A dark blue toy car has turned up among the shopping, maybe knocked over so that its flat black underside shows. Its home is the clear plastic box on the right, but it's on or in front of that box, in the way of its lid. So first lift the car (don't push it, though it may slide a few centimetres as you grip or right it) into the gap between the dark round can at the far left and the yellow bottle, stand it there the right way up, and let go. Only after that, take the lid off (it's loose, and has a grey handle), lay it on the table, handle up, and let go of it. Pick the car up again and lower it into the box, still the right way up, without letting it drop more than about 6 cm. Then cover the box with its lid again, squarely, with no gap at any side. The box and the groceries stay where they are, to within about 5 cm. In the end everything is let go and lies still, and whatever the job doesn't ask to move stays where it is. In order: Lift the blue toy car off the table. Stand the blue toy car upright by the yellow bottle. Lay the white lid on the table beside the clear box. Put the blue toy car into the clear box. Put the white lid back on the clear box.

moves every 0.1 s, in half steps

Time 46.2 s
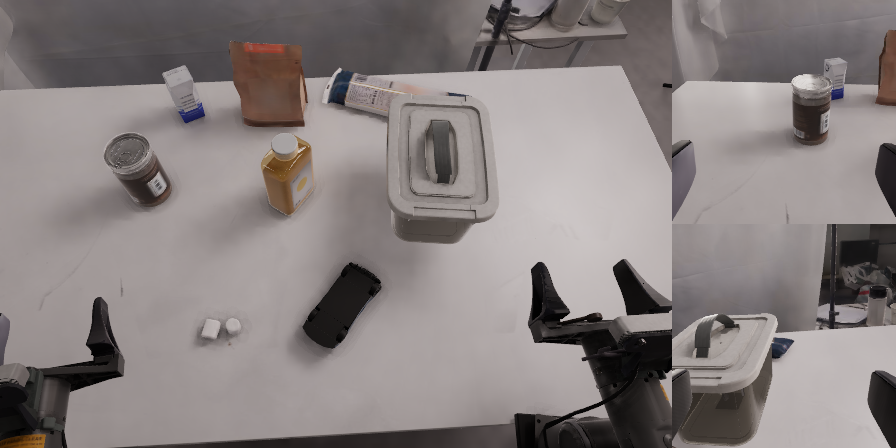C561 R577632307492509599599509508100 L420634294480514597598507519100

R494498503494496505500
R486496505485492511500
R473492512472488520500
R463488515462486525500
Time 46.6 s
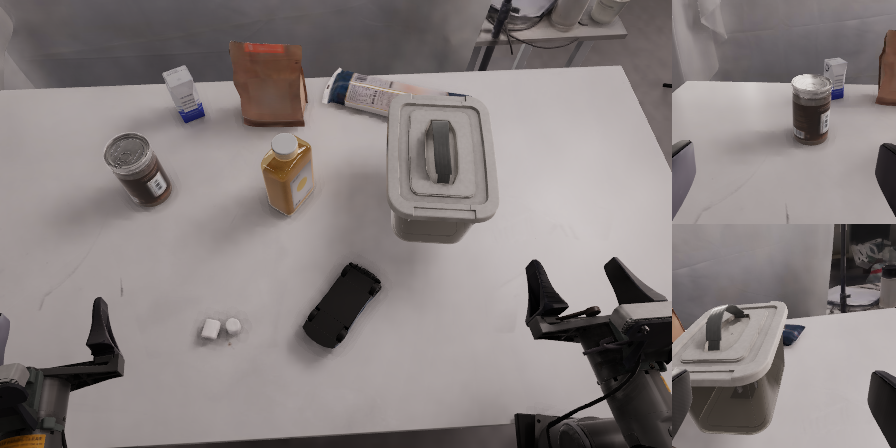C561 R575632308487518597598517510100 L420634294480514597598507519100

R452488522451486530500
R444490527445486534500
R433496533439490531500
R427500534435494529500
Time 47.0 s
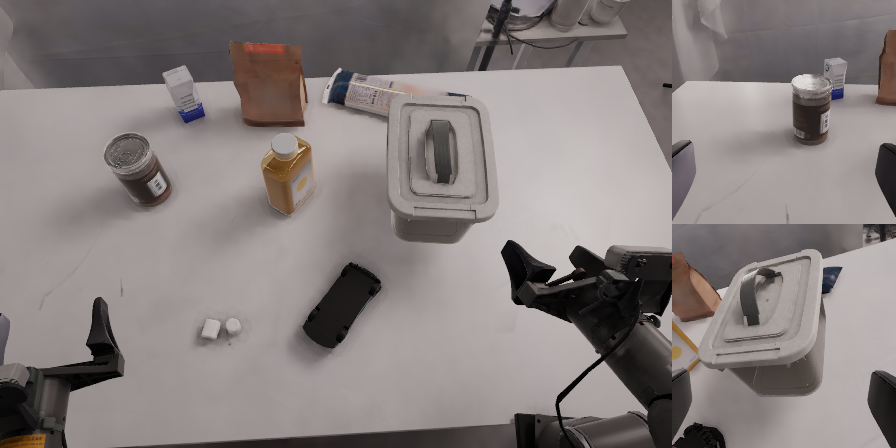C561 R565630312473544585592538510100 L420634294480514597598507519100

R421508536432500520500
R421514538433506515500
R414528539433514507500
R405538538432516500500
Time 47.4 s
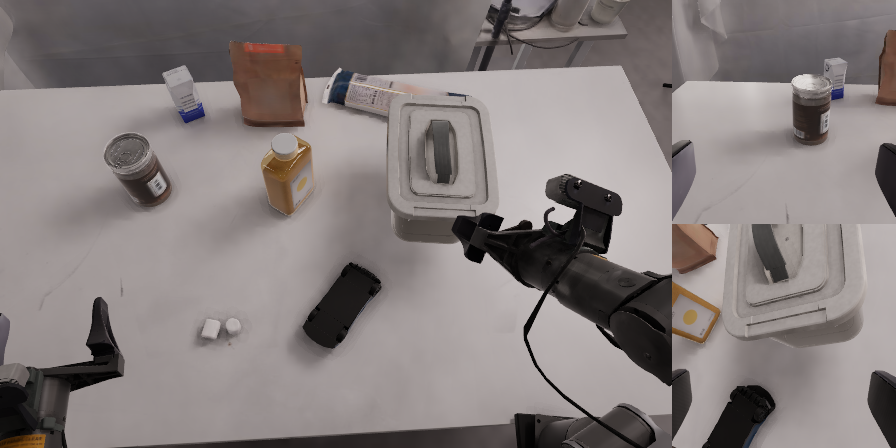C561 R550633318469571563588547490100 L420634294480514597598507519100

R395554531435524491500
R389566527437526483500
R390580515446532475500
R393588505454532470500
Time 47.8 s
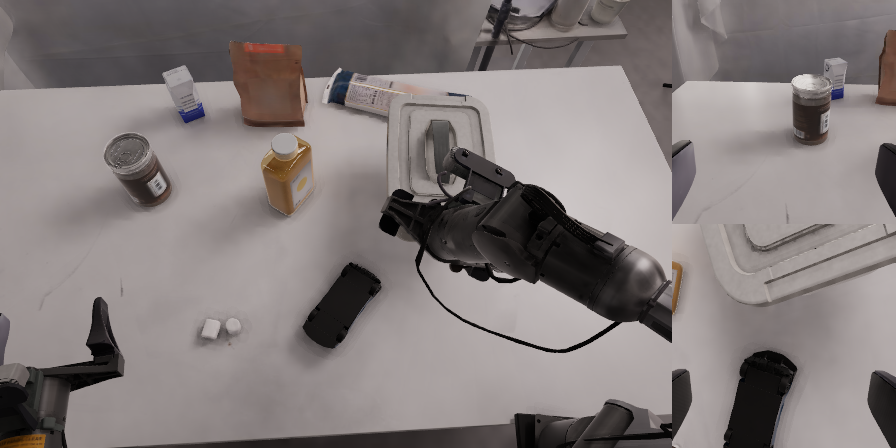C561 R530645322484592536588530463100 L420634294480514597598507519100

R412582497468530469500
R426576492476528470500
R449560490486522475500
R461550491490518477500
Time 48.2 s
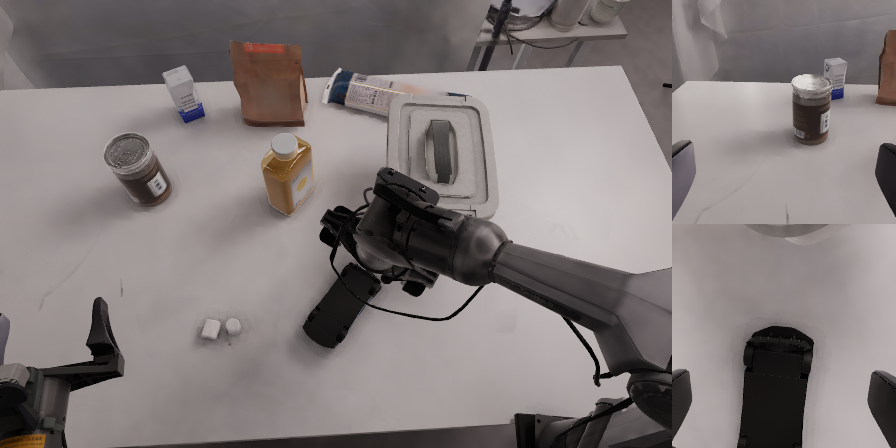C561 R517658320501597524585512448100 L420634294480514597598507519100

R477538492496514482500
R484530495497510484500
R488524497499508486500
R488520497499508486500
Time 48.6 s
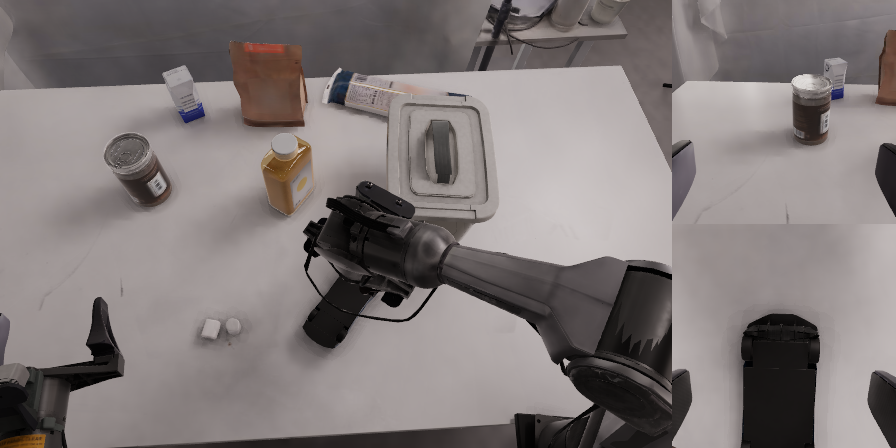C561 R513664318510597521583504444100 L420634294480514597598507519100

R494512500501506490500
R502506500501502492500
R506500502
R508498505
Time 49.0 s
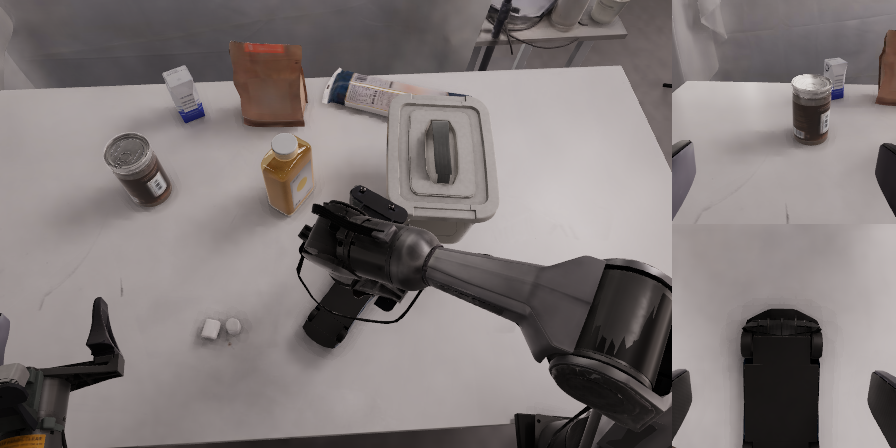C561 R512665318512597521582502442100 L420634294480514597598507519100

R506498504
R506498504
R506500504
R504500502
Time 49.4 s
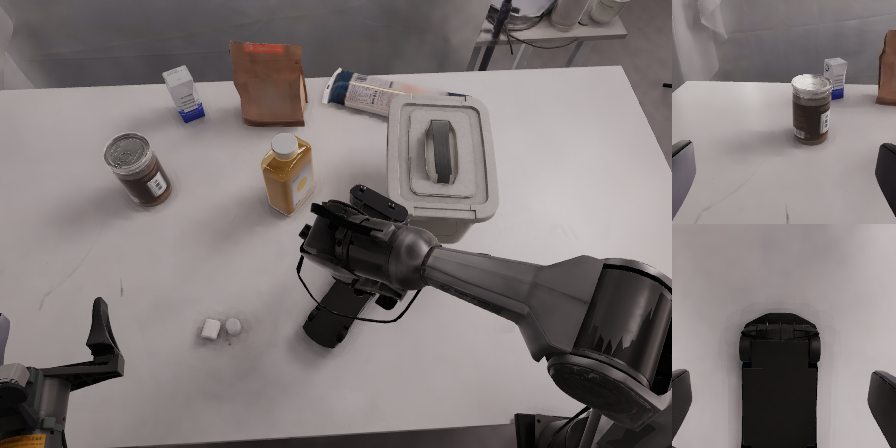C561 R512665318514597521582501442100 L420634294480514597598507519100

hold
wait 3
R502516504
R501532506
R503552510
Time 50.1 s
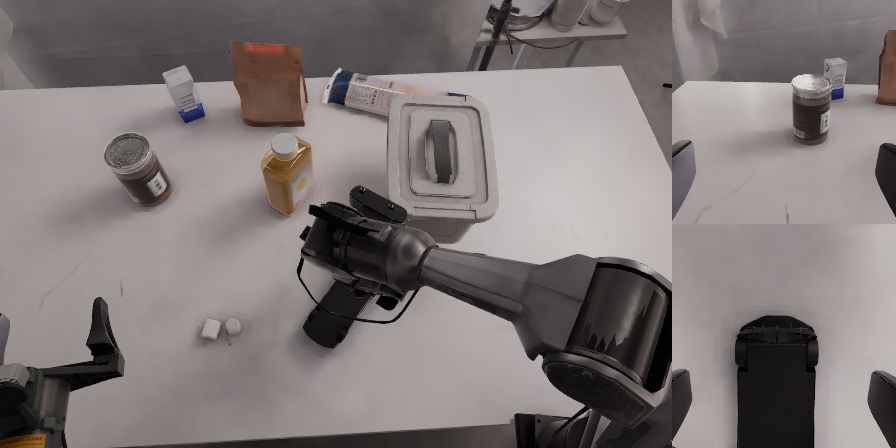C561 R513666318515597521582500443100 L420634294480514597598507519100

R507564513
R507566513
R507562511
R505550510
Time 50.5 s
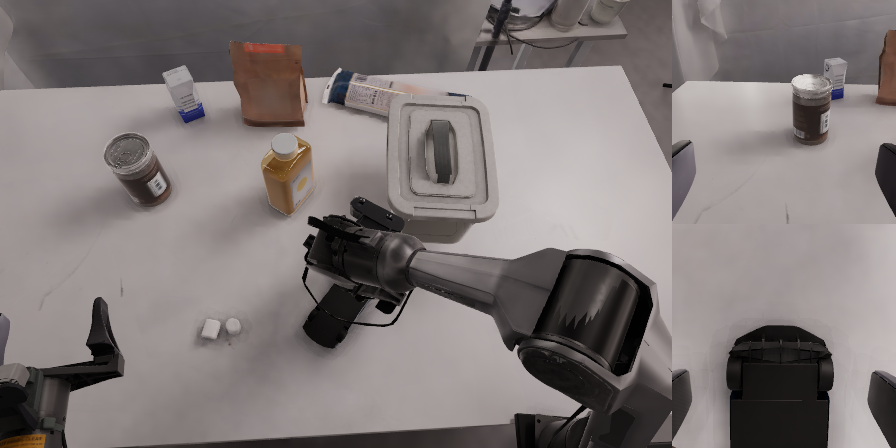C561 R513677320515597521582500443100 L420634294480514597598507519100

R505542508
R505534506
R506528504
R506518502500502502485
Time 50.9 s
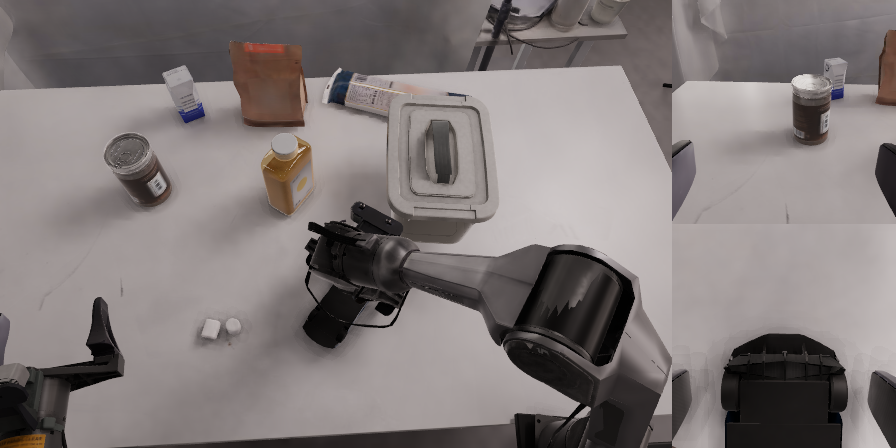C561 R514681321515597521582500443096 L420634294480514597598507519100

R504512502500502502485
R504508500500502502491
R504506500
R504506500
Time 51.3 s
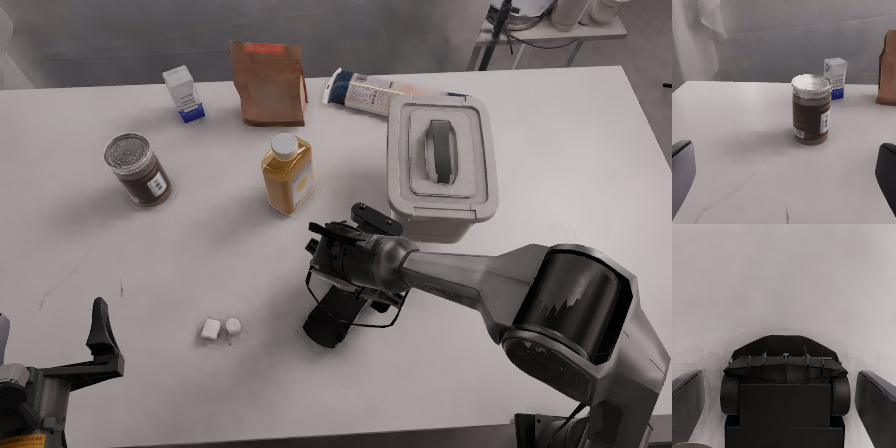C561 R514682321514597521582501443084 L420634294480514597598507519100

R504506500
R504504500
R502502500500500500460
R502500500500500500460
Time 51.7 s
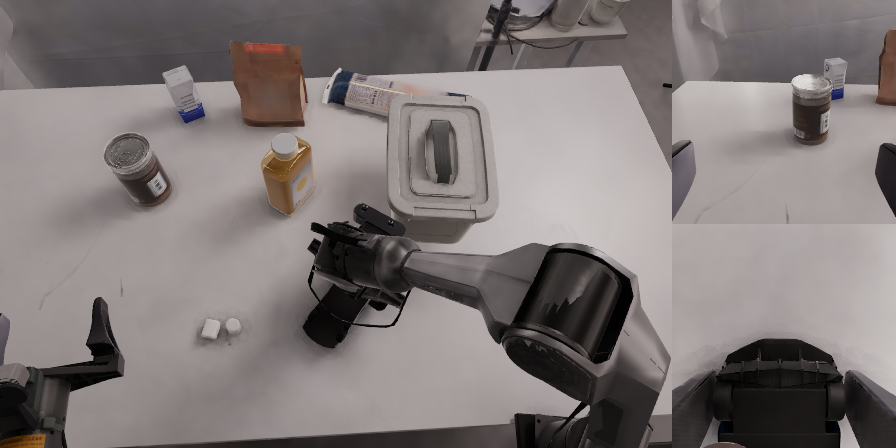C561 R514683321515597521582500442068 L420634294480514597598507519100

R500500500500500500460
R500500500500500500460
R500500500500500500460
R500500498500500500460
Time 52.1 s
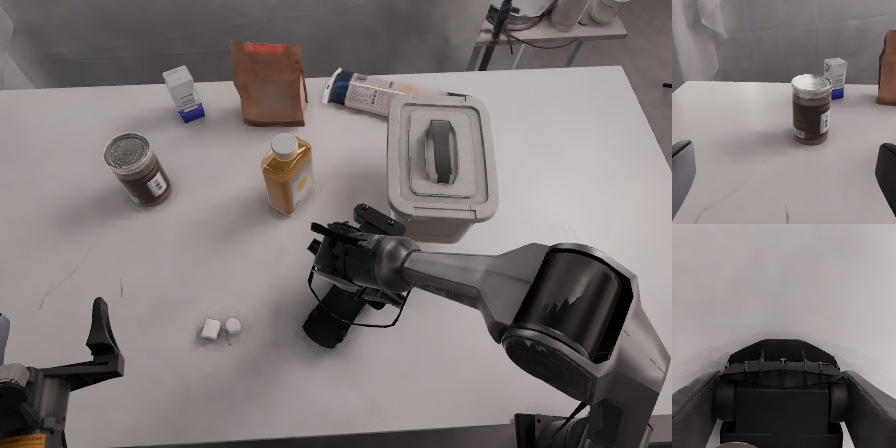C561 R514683321515597521582500442066 L420634294480514597598507519100

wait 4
R502482500 L502500500497500492500
R502462500 L502500500493498483500
R494432498495500508490 L508498503487498467500
R489406493491502515490 L515496507484498453500
R471400488483506535490 L527492510481498438500
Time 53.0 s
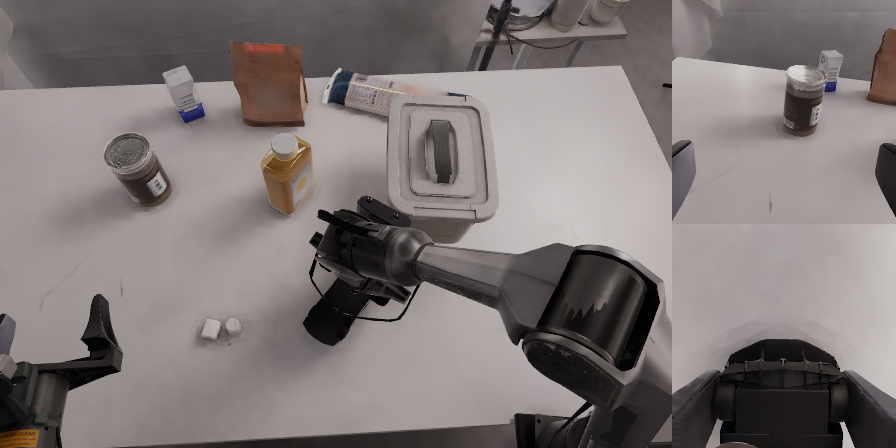C561 R515675320512598518581501441066 L421633294482523596598493520100

R457408480478508550490 L535492511480500430500
R445412481475510562490 L545490512478500426500
R437410487478508568490 L549490514478500426500
R434398499484508573490 L557486515478502426500
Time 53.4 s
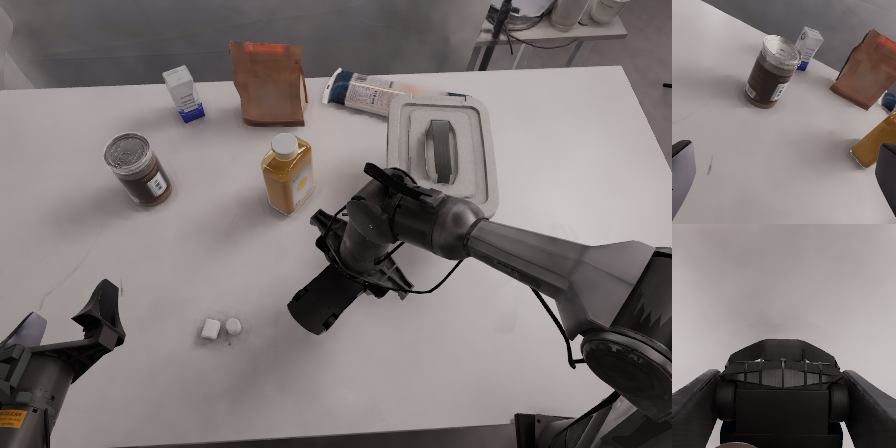C561 R509663318483598504574515435066 L427632296493538592588459523100

R433388507492510574490 L563484515476504426500
R440376519498512574490 L571480514476506428500
R446368526504512573490 L575478514476506428500
R455370530509512567490 L579474513476508428500
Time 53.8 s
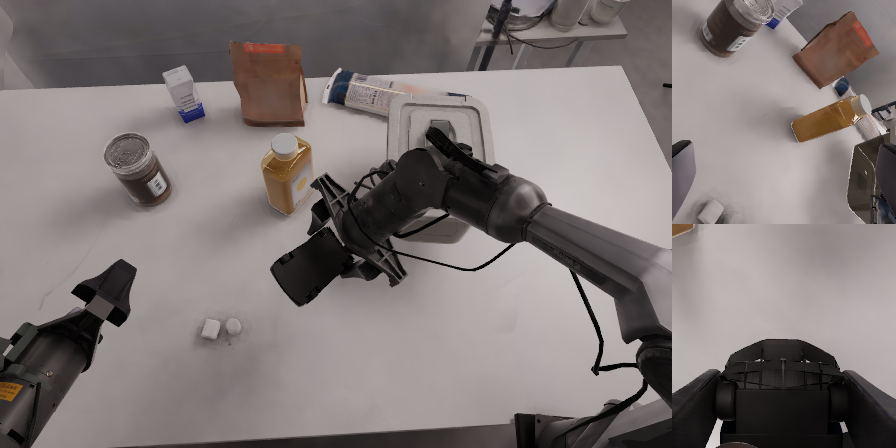C561 R502649319453588502561535429066 L436629298510546588570434527100

R465374533511512559490 L583472513476508428500
R473390530512512549490 L585468513474508428500
R482404527511510541490 L587466511474508428500
R486420523511508533490 L585462511472508427500
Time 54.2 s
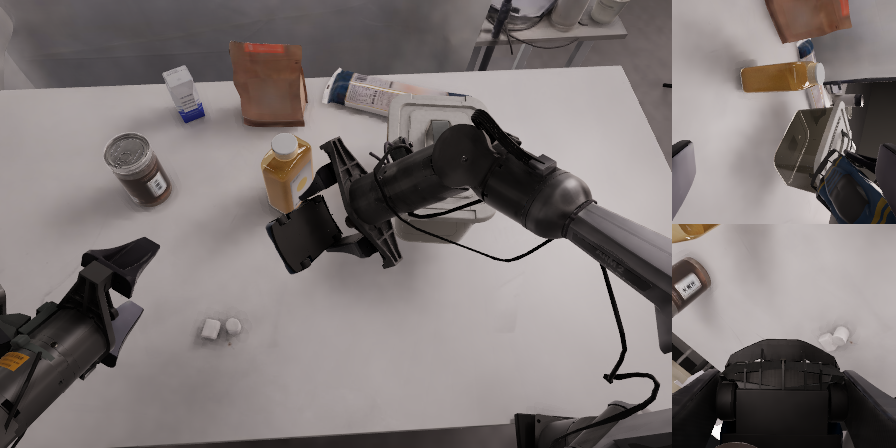C561 R498635324433573509546551427065 L449624300531549581540416535100

R490428519510508529490 L586460509472510429500
R491436517510506523490 L586458507472510429500
R493440515508506521490 L586456505470510429500
R493450511509504517490 L582454505468510431500
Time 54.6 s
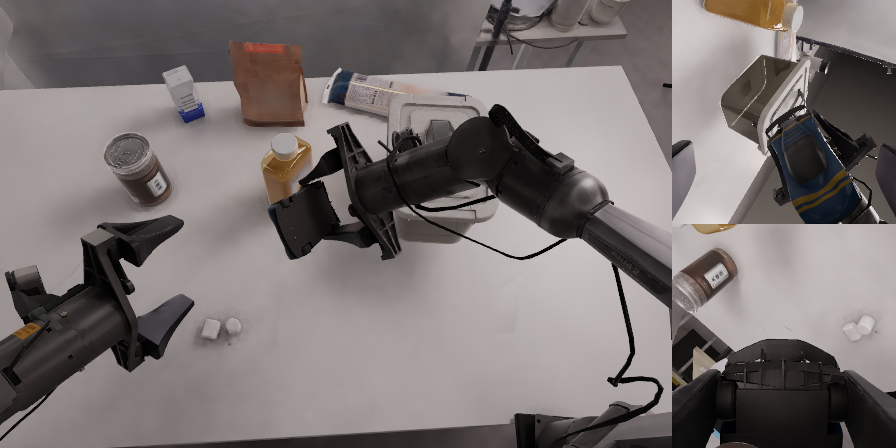C561 R498630326426566513538557427065 L463617302554543572504413548100

R493458507507504513490 L580452503467510433500
R492462505507502511490 L574452502469508437500
R492466505505502510490 L566454499469508441500
R492466505505502510490 L552462502472506452500
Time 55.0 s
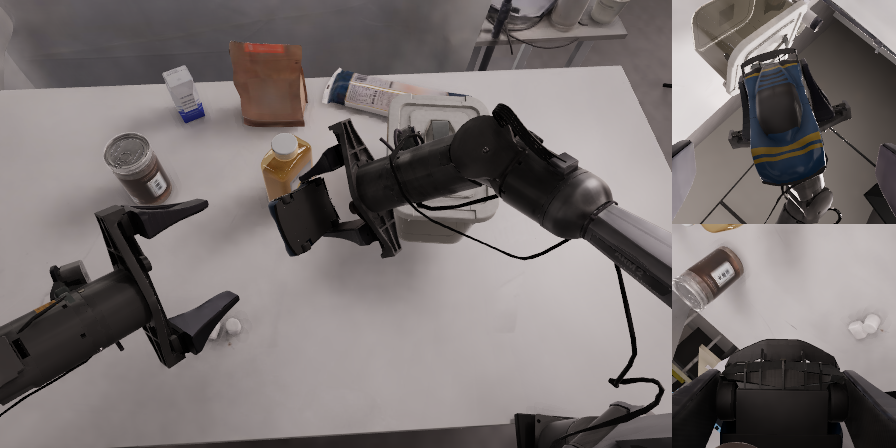C561 R497629326425565514537558427065 L473611302570533564479425562100

R492466505505502508490 L542466505477504460500
R494470505505502508490 L534474503483504468500
R496478504503500506490 L528478502486504475500
R496484504 L520482504490502481500
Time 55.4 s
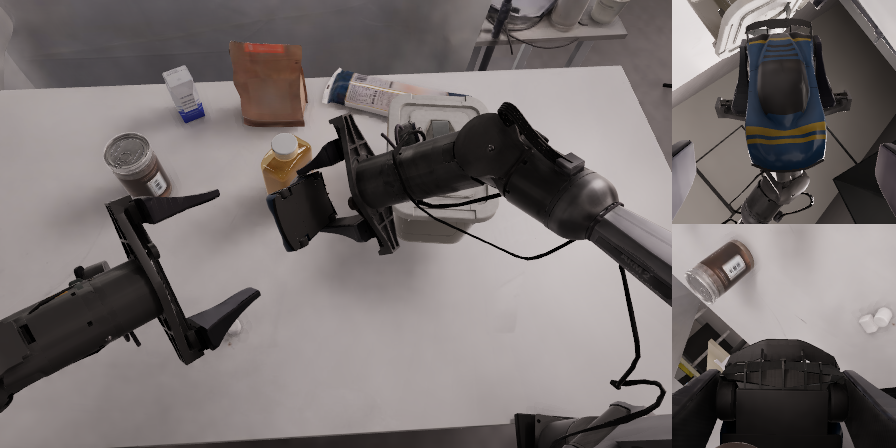C561 R497626327423562515534560428065 L478607302575527560469435569100

R498492502 L516486505491502485500
R500496502 L512488505493502491500
L508492505497502494500
L508492503
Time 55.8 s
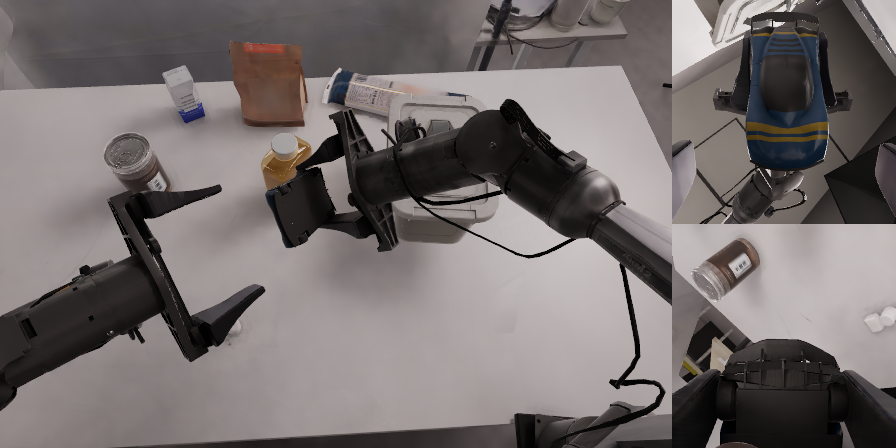C561 R496625327423561516534561428065 L479606302576526559466438571100

L508496501
R500502498 L506496500
R500502496 L506496500
L504496500
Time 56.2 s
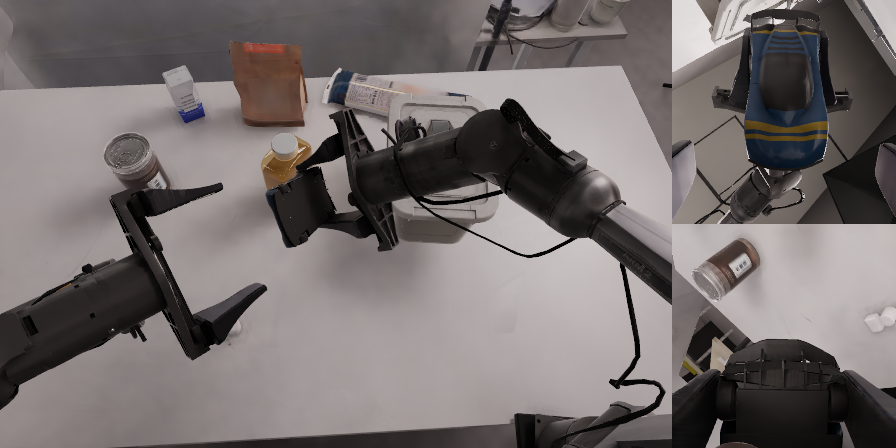C561 R497624327423561516534561428065 L479606303577525559466439571100

L504498500
hold
hold
hold
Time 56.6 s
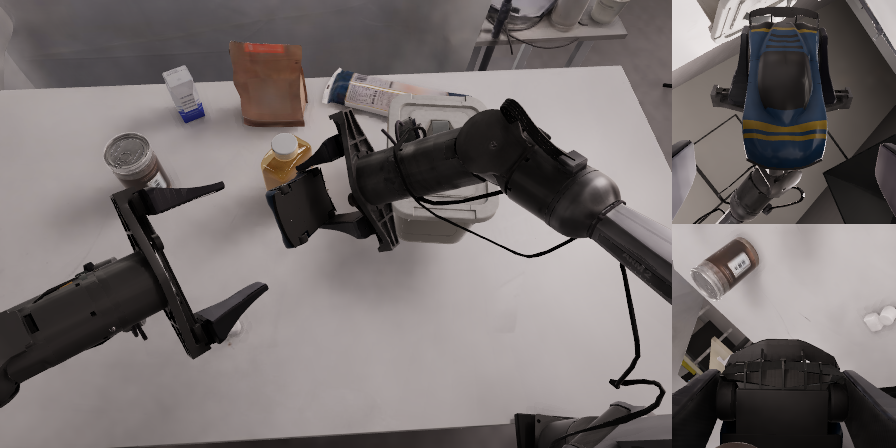C561 R497625327423561515534561428065 L480606303577525558466439571100

hold
L513504511
L528508522
L539512533
L541512541
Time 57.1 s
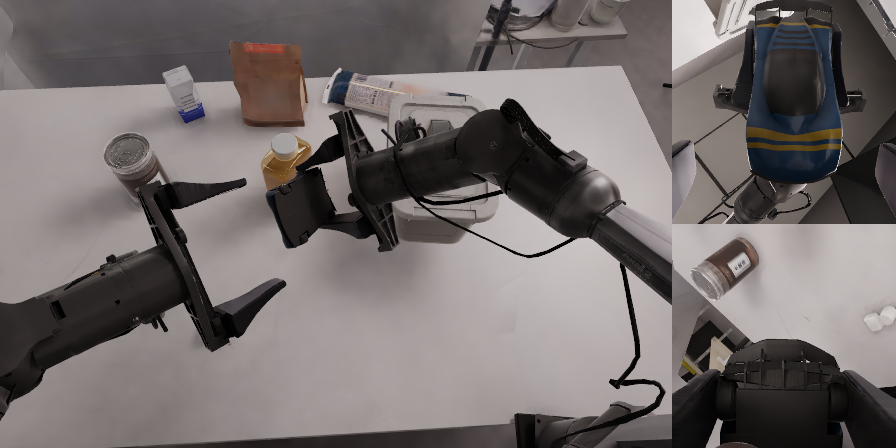C561 R497625327423561515534561428065 L485607305579525556468440573100

L535510539502494500500
L529508535502494500500
L522506528
L516506521
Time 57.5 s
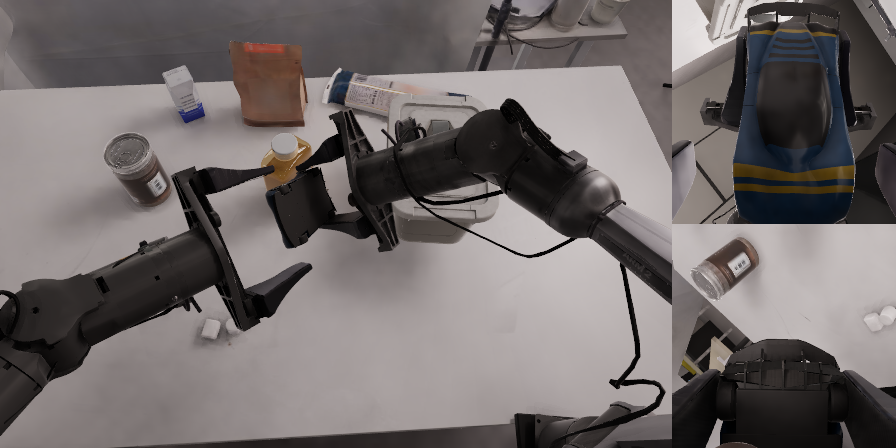C561 R497624327423561516534561428065 L491610310578526557467440573100

L507504515500496502485
L501500508500498500485
L498498506500498500491
L496500504
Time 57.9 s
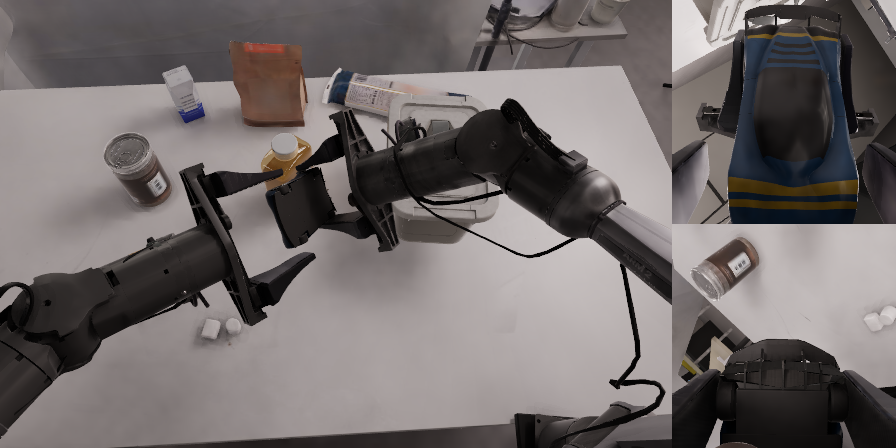C561 R497624327423561516534561428065 L492610311578526557467440573085

L496500506
L494500505
L496500504
L496502502500498502460
L498502502500498502460
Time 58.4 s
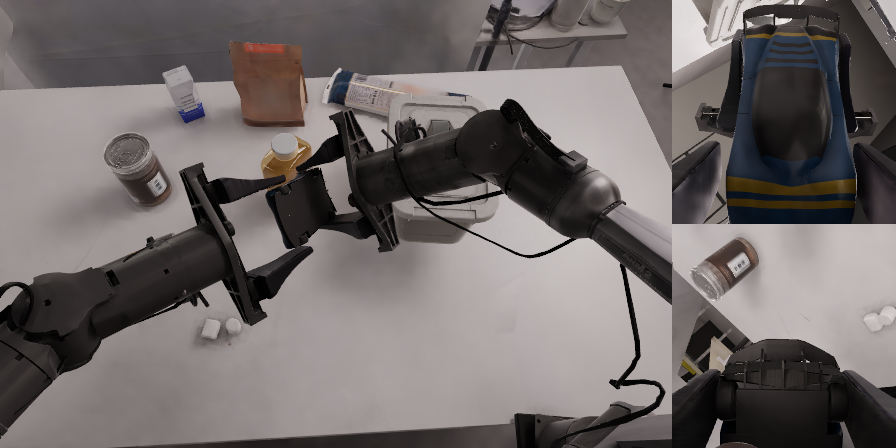C561 R497625327423562515534561428065 L492610311578527557467440573067

L498500502500498500460
L498500502500498500460
L498500502502498500460
L498500502500498500460
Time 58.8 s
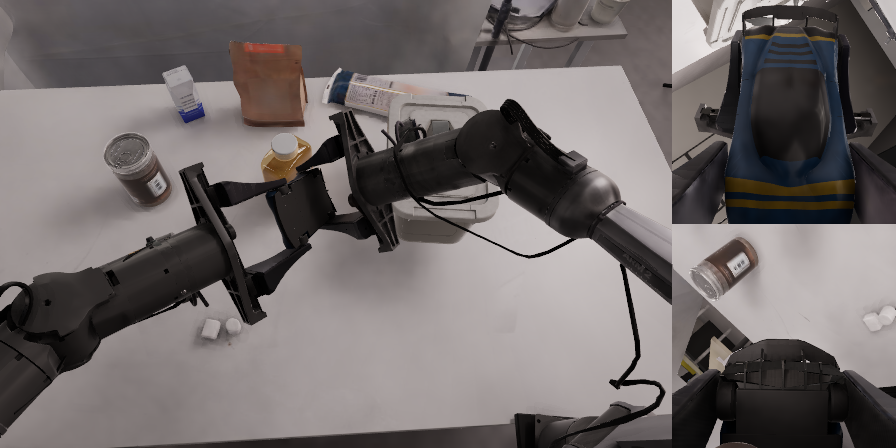C561 R497625327423562515534561428065 L492610312578527557467440573063

hold
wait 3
R500500502500500500533
R500500500500500500533
R500500500500500500527
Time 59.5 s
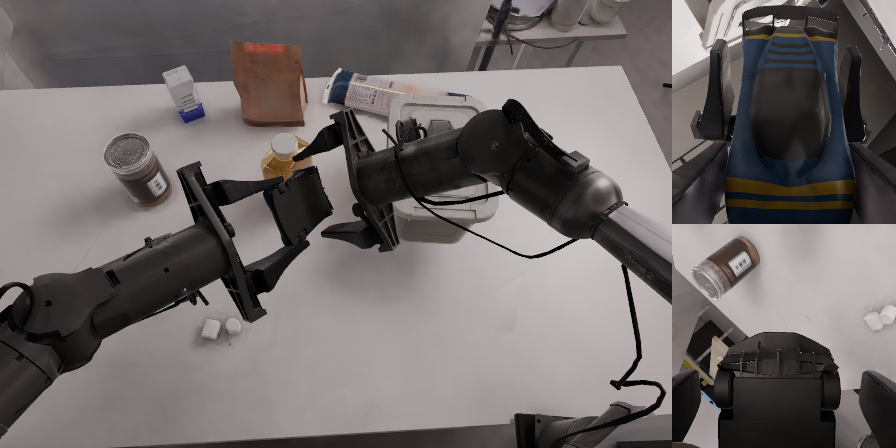C561 R497624327422561516534561428093 L491611313576527559465440572063

R500504502500500498507 L502498494
R500506502 L505498492
R500504502 L505498492
R500504502 L504498494
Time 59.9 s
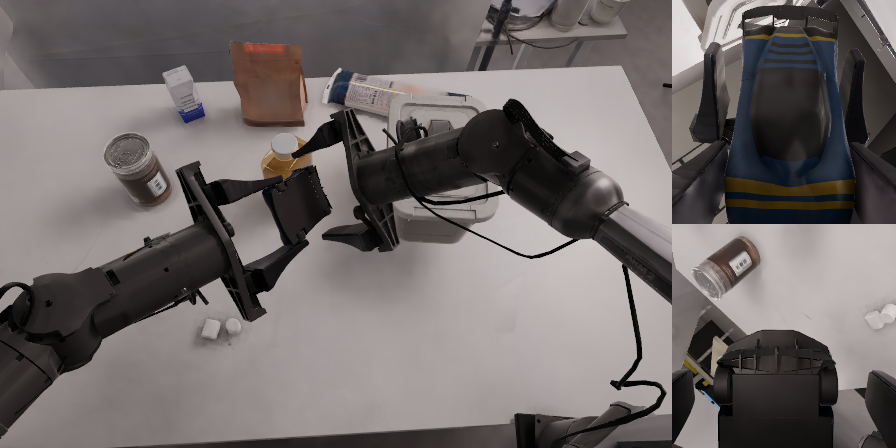C561 R497624327422561516533561428097 L491611313576527559465440572063

R500504502 L502498494
R500506502 L502498496
R516494497 L502498496
R533482493 L502498496
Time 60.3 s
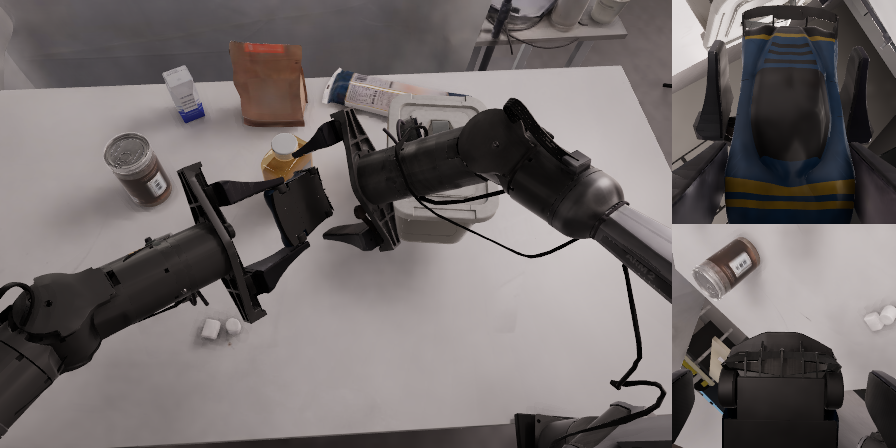C561 R497624327423561516534561428097 L491611312576527559466440573063

R563466493502498494500
R587456493509496489500
R592480510520490474493 L492514505505500508490
R586506525529484460493 L483532513508500519490
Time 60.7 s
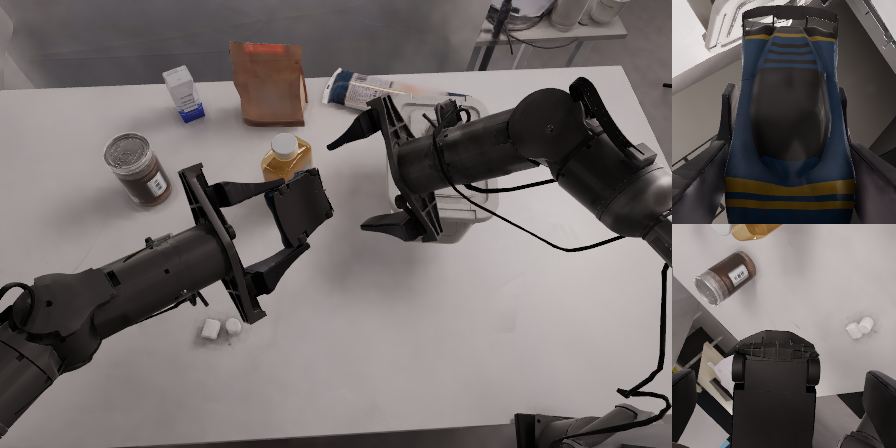C561 R509619327428567517541562433092 L491611312576528558467439572063

R577534540536478449489 L464564525511498535490
R570546550537476443493 L449588536514496547490
R567552558537476441490 L436612547515498561490
R567552562535476441493 L429622554516498570490
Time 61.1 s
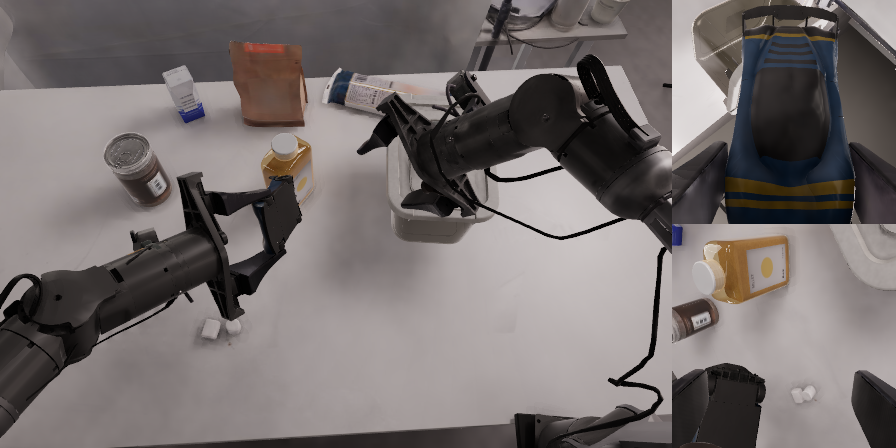C561 R519624334444580524564559450081 L485622316569539561481429568063

R567542564535474441490 L424622564516500574490
R567534564535472441493 L420620570516500576490
R569526566533472439490 L420612576518502576490
R571520568533472437493 L421608576518504576490
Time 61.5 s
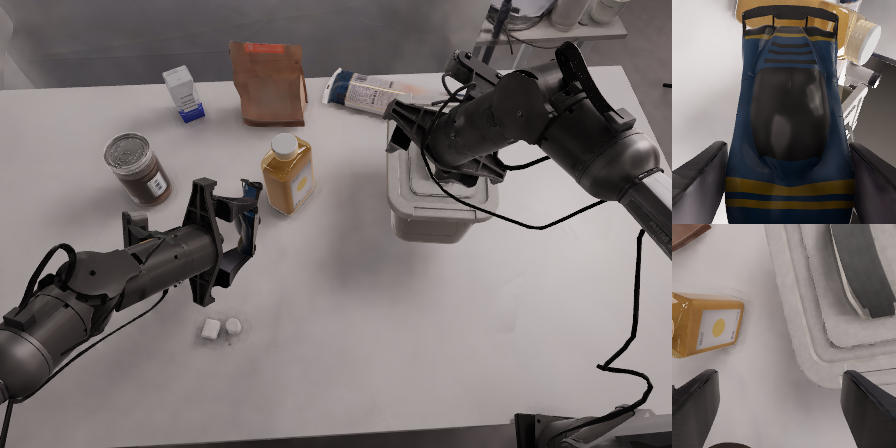C561 R531630346471589535588539473067 L472644326550561562517423562063

R565512566529474440492 L428596572518508576490
R559506561527474444495 L432586571520510576490
R548502550520478455494 L440570569524512574490
R539498541517482461500 L448558568526514574490
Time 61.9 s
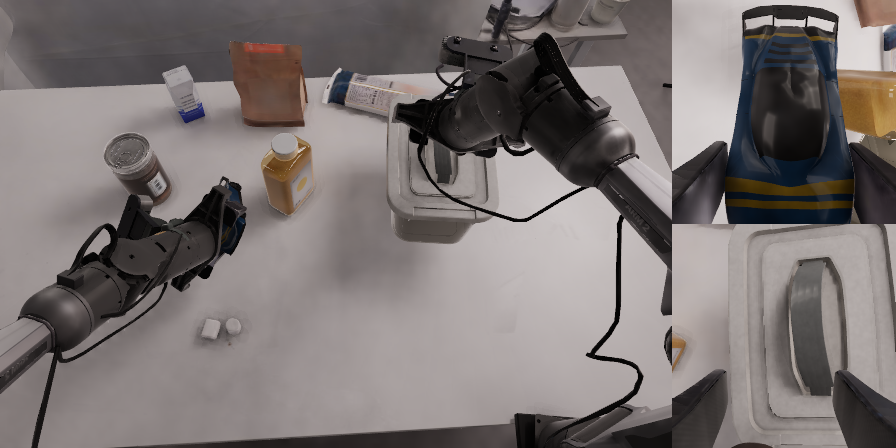C561 R540631355491589544598515489058 L462660335528572564550433554063

R527498532512486471500 L459546561526518572490
R522496526510490477500 L465538557526520574490
R516498519507492483500 L470528552526520574490
R513498515505494486500 L472522550526518572490
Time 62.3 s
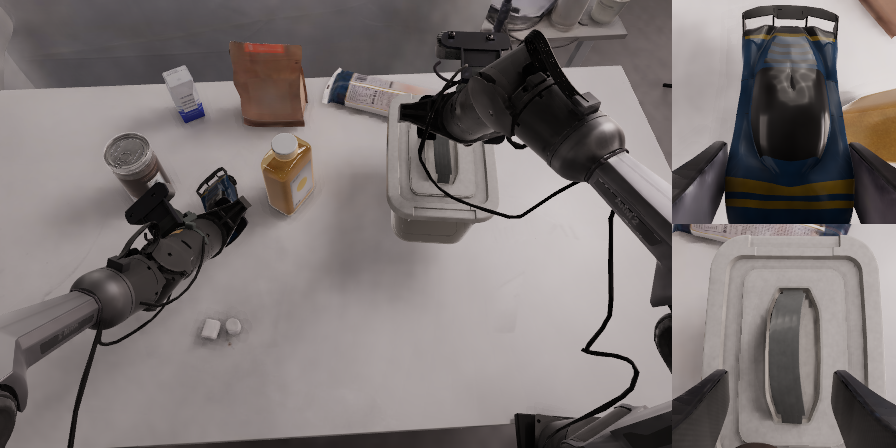C561 R544631359499587549600504495057 L457669342509572569579453539063

R509498511503496490500 L474518544524516570490
R505500506502496494500 L476514542522516568490
R504502502 L481514541521516566490
L480516543519514560490
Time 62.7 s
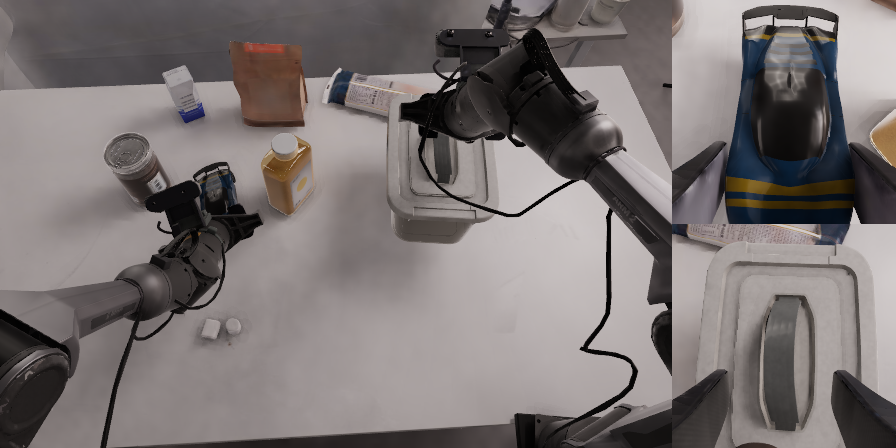C561 R544631360500587550600502496057 L454674346493567574595482526063

L482522547518512550490
L484526551517510540490
L490522547514506525490
L492516544513502515490
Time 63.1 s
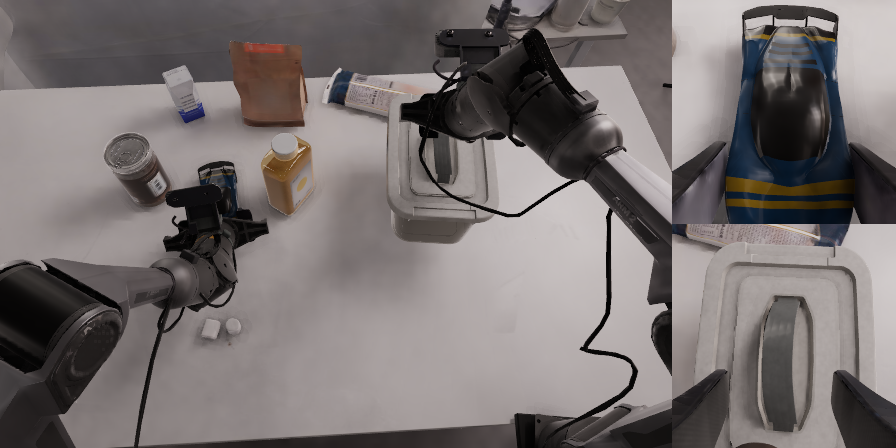C561 R544631360501587550600501497057 L453681351486564576598500519063

L493508538513500507490
L491506531512498503490
L490502521510498503490
L493498513506498502490
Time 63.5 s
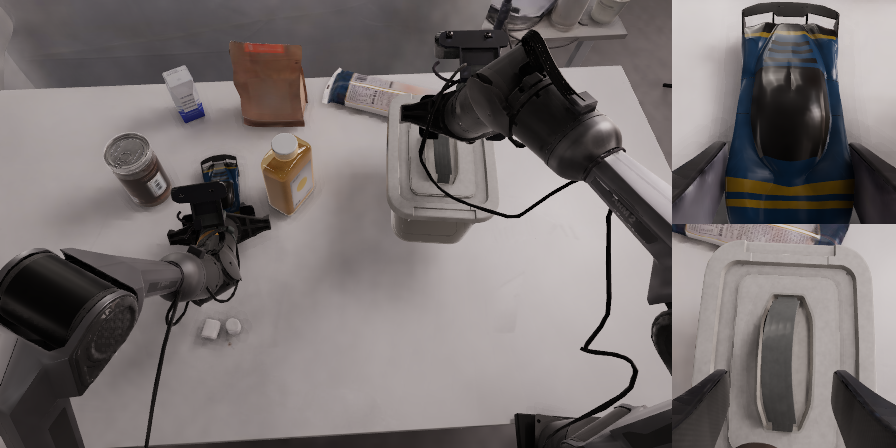C561 R544631360501587550600501497057 L453683355486561578598501518063

L493498509506498500490
L493498509506498500490
L493498509506496500490
L493496507504496502490
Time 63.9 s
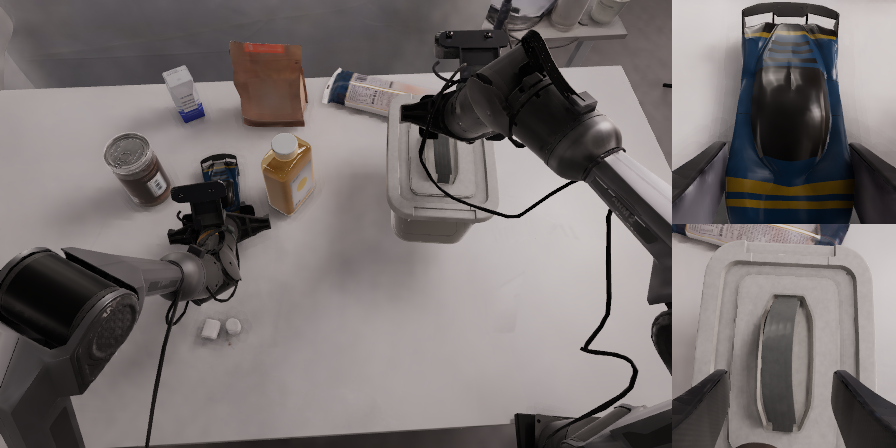C561 R544631360501587550600501497057 L453683355486561578598501517063

L494498505
L494498503
L496498504
L496498502
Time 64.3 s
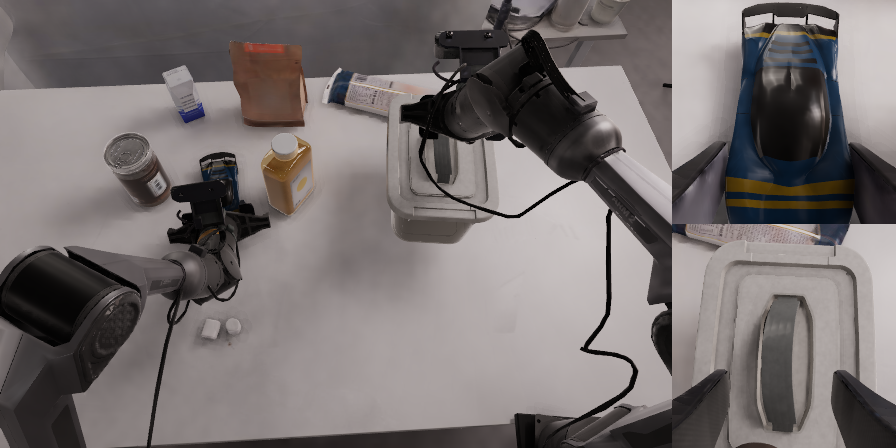C561 R544631360501587550600501497057 L453683356485560579598501518063

hold
hold
hold
hold
hold
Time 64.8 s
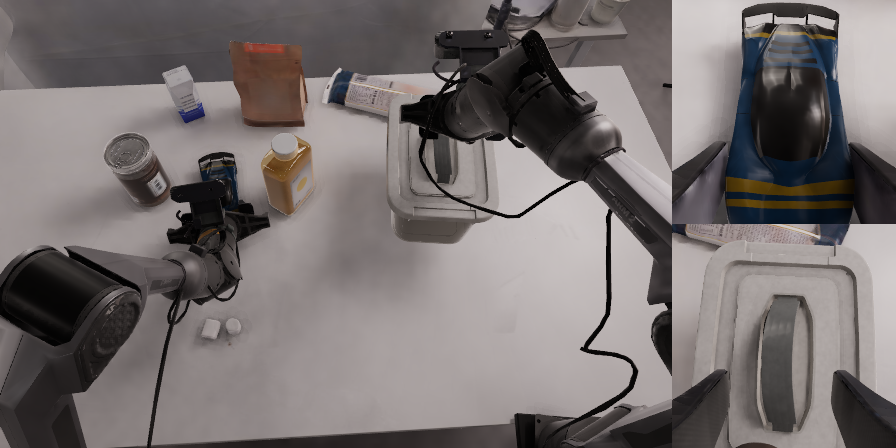C561 R544631360501587550600501497057 L452683356484559579598501519063

R499514508 L500498500502502500532
R499528514 L500498500502502500532
R498542520 L500498500500500500526
R498554524 L502504496498502500507
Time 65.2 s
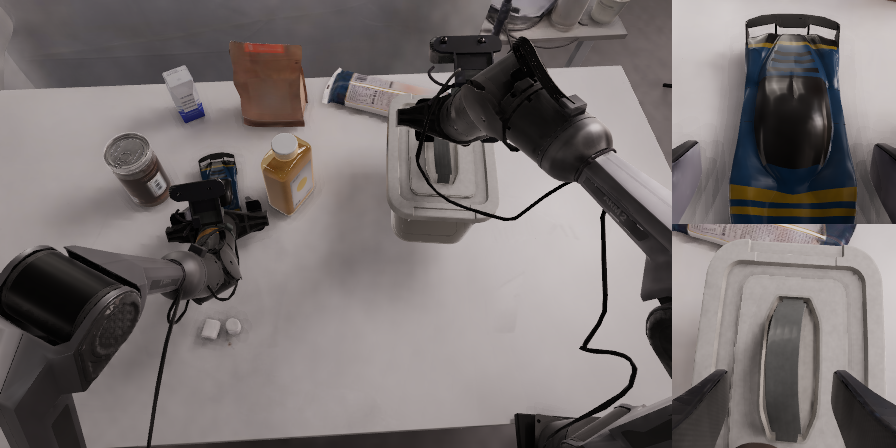C561 R543634361500586550600501499057 L452682357483558580598501519093

R502554526 L505490482
R504552526 L508474471
R504544524 L506452452496500498500
R504538520 L505440440494500498500
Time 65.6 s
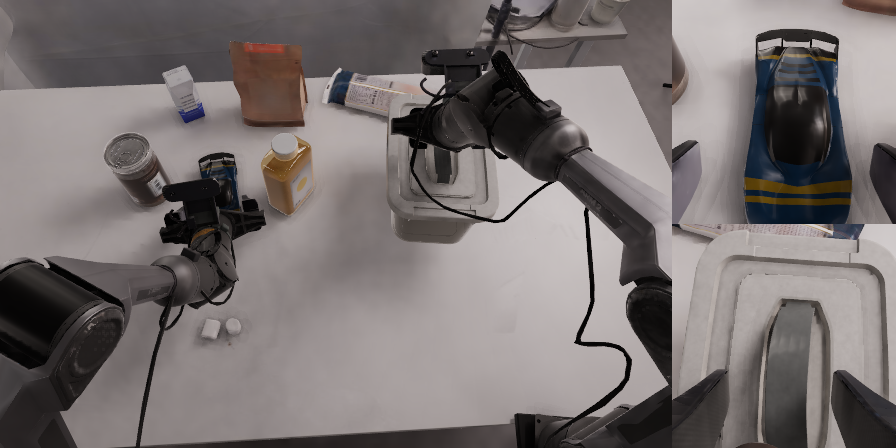C561 R543643365500587550600500499057 L451675353483557580598501520093

R505528516 L479434440491502493500
R505524512 L454432444487502491500
R505514508500502502490 L418438453483506489500
R505510506500504502490 L389442463483506487500
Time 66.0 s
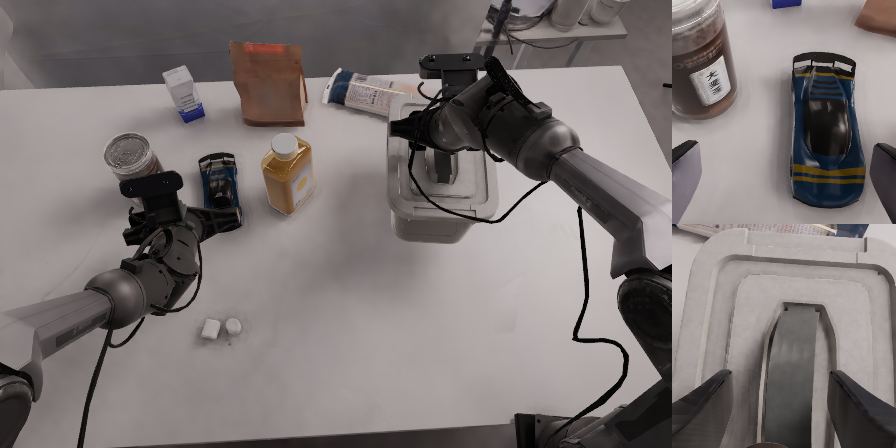C561 R543645366500586550600500499050 L441662346485561578598497521093

R506506504498504500485 L379444454487510487500
R506506502498504500489 L384442444491514487500
R506506502498502500460 L400438424497518492500
R506502502500502500461 L411436410500522496500
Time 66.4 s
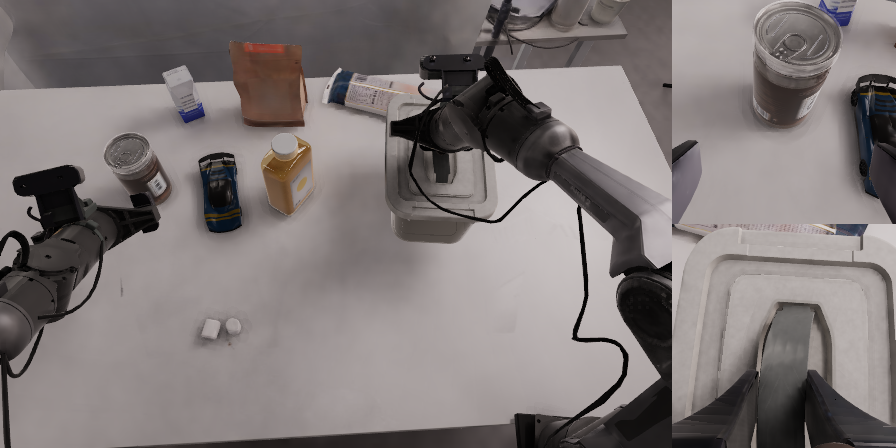C561 R543646367500587550600500499024 L421652340490563577597491520093

R504502502500502500476 L434438398504524502505
R502502502500502500476 L453444394505526506505
R502502502500502500476 L480456404505524508500
L495468415503522510500
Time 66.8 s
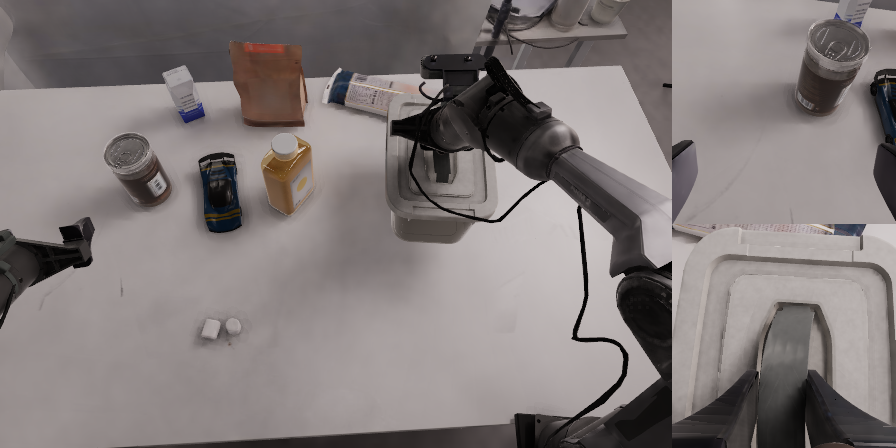C561 R543646367500586550600501498024 L407640322493559581599495512098

L512480433501520508500
L519488445501518508500
L519494459500514506500
L519498469500512502500
